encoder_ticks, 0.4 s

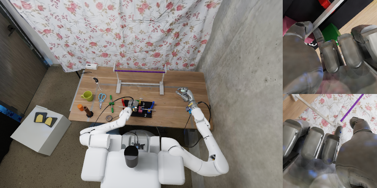R joints -115 -60 45 -126 50 -3 0, 488 -316 349, 42 86 -28, -82 49 30, 22, tips -60 -145 235, -56 -174 235, -29 -143 139, -8 -144 135, 11 -149 126. L joints 41 43 61 -126 72 44 -41, 445 36 53, 6 7 -100, 100 0 7, 2, tips -56 161 215, -58 172 217, -33 154 124, -12 156 120, 8 162 113. Camera -193 -43 1420, 51 2 -86, 5 -100 0
739,1363,2560,616,2621,2013,2045,22,-60,-145,235,-56,-174,235,-29,-143,139,-8,-144,135,11,-149,126,2513,2539,2747,616,2863,2547,1582,2,-56,161,215,-58,172,217,-33,154,124,-12,156,120,8,162,113

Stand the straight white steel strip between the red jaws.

739,1363,2560,616,2621,2013,2045,24,-59,-145,235,-56,-174,235,-29,-143,139,-8,-144,134,11,-149,126,2517,2535,2749,636,2859,2542,1601,0,-57,160,215,-58,172,217,-33,154,124,-12,156,120,8,162,113
